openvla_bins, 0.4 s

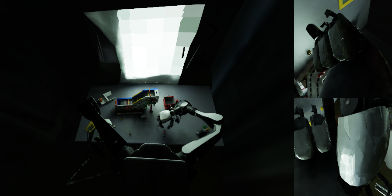R 149 237 1239, -6 97 25, 98 10 -14, 28, tips 30 98 74, 32 44 78, 27 73 8, 43 70 -3, 56 69 -17. L -304 262 1208, 20 45 87, -55 -69 48, 38, tips 26 -101 81, 27 -36 83, 22 -72 16, 38 -71 6, 54 -70 -5. Camera 1221, 2 -54 -84

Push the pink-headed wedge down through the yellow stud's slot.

128 128 128 128 128 128 90 128 128 128 128 128 128 128 128 128 128 128 128 128 128 128 121 130 127 127 124 138 98 128 128 128 128 128 128 128 128 128 128 128 128 128 128 128
